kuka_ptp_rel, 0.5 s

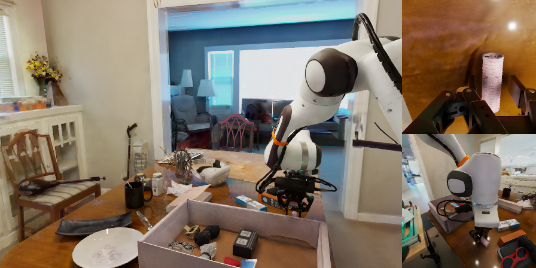R joints -32 33 -21 -117 21 148 22, 347 -482 21, -1 0 -100, 100 0 -1, 44. Camera 197 548 539, 47 -86 -19, -88 -48 -1

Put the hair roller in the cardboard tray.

PTP_REL {A1 -0.07, A2 -0.39, A3 -0.05, A4 -0.06, A5 -0.02, A6 -0.27, A7 -0.08}
GRIP(0.4)
